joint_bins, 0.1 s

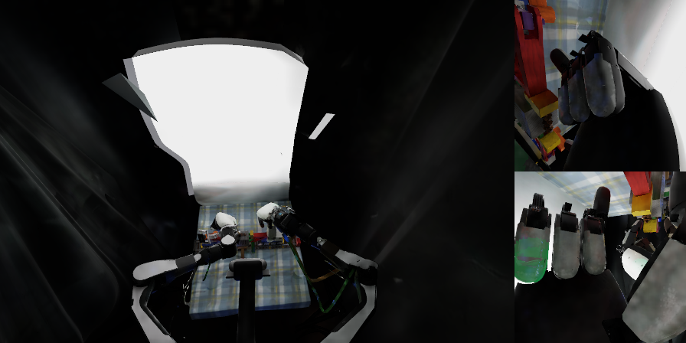R joints -7 -71 75 -12 -25 -45, 492 -69 118, -37 57 -74, -91 -37 17, 63, tips 50 122 68, 60 34 75, 27 85 -6, 44 78 -15, 57 75 -29. L joints 14 -83 64 73 66 0, 490 133 88, 0 -8 -100, 100 3 -1, 47, tips 37 -109 74, 41 -39 81, 19 -77 4, 34 -75 -9, 48 -74 -22. Camera -47 -45 1183, 64 0 -77, -3 -100 -3

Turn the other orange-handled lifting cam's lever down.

127 129 128 128 128 127 161 128 128 128 128 128 128 128 128 128 128 128 128 128 128 128 128 128 128 128 128 128 117 128 128 128 128 128 128 128 128 128 128 128 128 128 128 128
